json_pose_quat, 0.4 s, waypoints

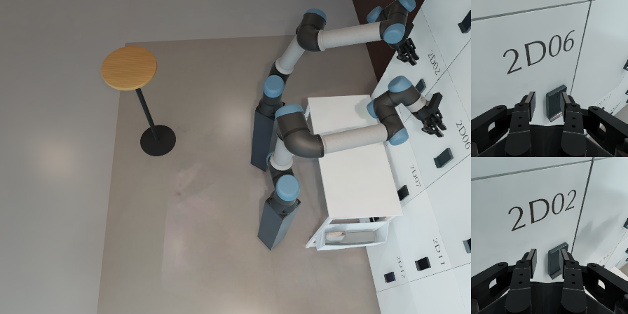R -608 -150 571, -71 50 -50, 57 82 1, 30. L -607 237 569, -71 50 -50, 58 82 0, 33. Camera 301 950 1838, -3 -45 -89, -100 7 0
{"right": {"position": [-0.608, -0.150, 0.571], "rotation": [0.477, -0.259, -0.825, -0.154], "gripper": 0.030}, "left": {"position": [-0.607, 0.237, 0.569], "rotation": [0.474, -0.261, -0.827, -0.151], "gripper": 0.033}}

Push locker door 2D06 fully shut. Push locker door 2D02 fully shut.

{"right": {"position": [-0.602, -0.150, 0.572], "rotation": [0.475, -0.259, -0.827, -0.154]}, "left": {"position": [-0.600, 0.235, 0.572], "rotation": [0.475, -0.261, -0.827, -0.150]}}
